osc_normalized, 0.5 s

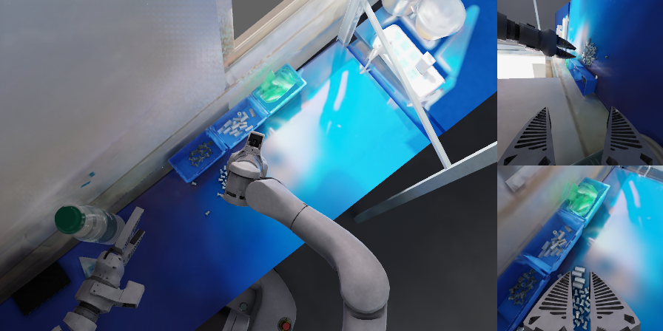R 570 60 67, 39 8 -92, 9 -99 -5, 34. L 281 255 150, 93 0 -37, -37 2 -93, 119. Camera 271 -54 1393, 20 8 -98, 38 -93 0

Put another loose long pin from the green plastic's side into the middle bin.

[0.005, 0.020, -0.122, 0.007, 0.036, -0.180, 0.40, 0.000, 0.000, 0.000, 0.000, 0.000, 0.000, -0.99]
